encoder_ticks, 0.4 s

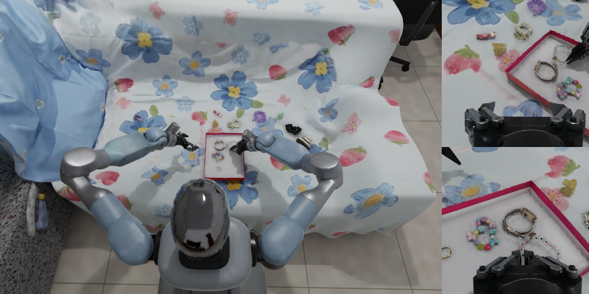R joints 26 50 -87 76 71 -16 -21, 596 -89 35, 29 55 -79, 89 -46 0, 7. L joints -41 -45 95 -90 -90 23 6, 598 113 109, 40 -46 -79, -75 -66 0, 90. Camera -137 -48 1365, 49 1 -87, 1 -100 0
2340,2619,1060,2916,2858,1869,1808,7,1586,1534,3124,1030,1019,2304,2119,90

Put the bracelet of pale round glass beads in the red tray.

2332,2624,1061,2911,2861,1870,1816,25,1586,1534,3124,1030,1019,2304,2119,90
